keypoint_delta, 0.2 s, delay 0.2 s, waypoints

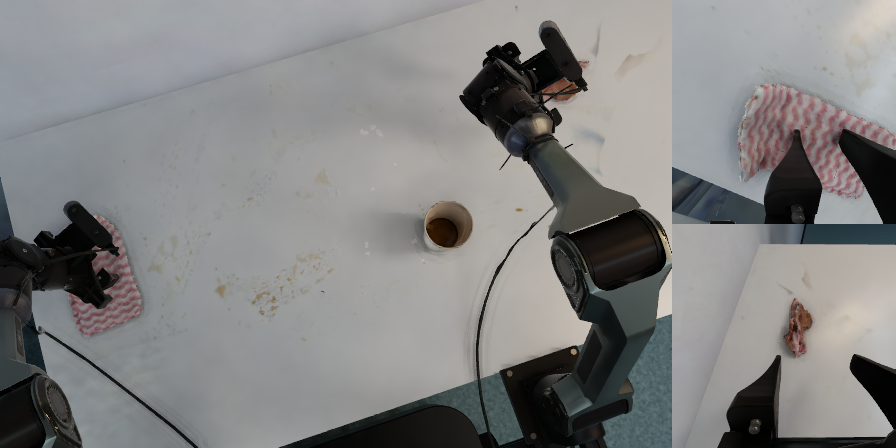R 293 897 435, 46 80 38, 50 12 -86, 87. L -367 990 179, 19 97 17, 72 -2 -69, 45. Camera 1010, 0 97 25, 100 0 0

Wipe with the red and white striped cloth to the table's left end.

R499508511516498492504494496 L482498496493501503499499497
